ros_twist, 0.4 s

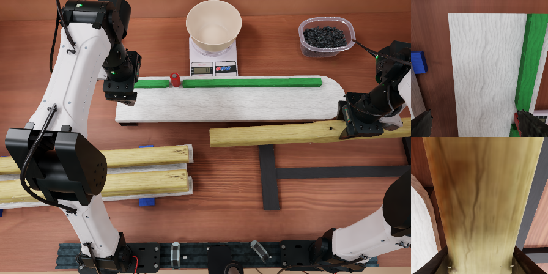R 301 -312 122, -8 16 -98, -100 -3 8, 43. L 396 214 169, 0 1 -100, 100 -4 0, 68. Camera 62 22 783, 32 1 -95, -1 -100 -2

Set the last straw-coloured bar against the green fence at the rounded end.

right_twist: {linear: {x: 0.211, y: 0.050, z: -0.041}, angular: {x: -0.03, y: -0.02, z: -0.04}}
right_gripper: {position: 0.025}
left_twist: {linear: {x: 0.081, y: -0.089, z: -0.013}, angular: {x: 0.00, y: -0.10, z: -0.02}}
left_gripper: {position: 0.069}
